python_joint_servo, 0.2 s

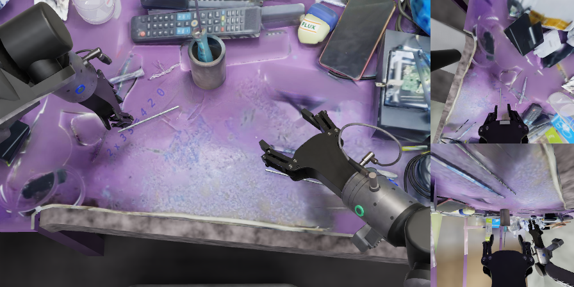R joints 81 69 -127 -127 -108 4 27, 393 -104 134, 69 52 -50, -60 80 0, 69. L joints -81 43 101 -87 127 -53 30, 452 145 76, 11 -24 -96, 90 43 0, 28. Camera 151 9 851, 30 -1 -95, -1 -100 1
right.servo_j([1.415, 1.210, -2.209, -2.210, -1.879, 0.074, 0.470])
right.gripper.move(0.069)
left.servo_j([-1.409, 0.750, 1.761, -1.524, 2.212, -0.919, 0.519])
left.gripper.move(0.028)

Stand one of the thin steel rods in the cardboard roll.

right.gripper.move(0.070)
left.servo_j([-1.421, 0.729, 1.781, -1.515, 2.230, -0.930, 0.536])
left.gripper.move(0.027)
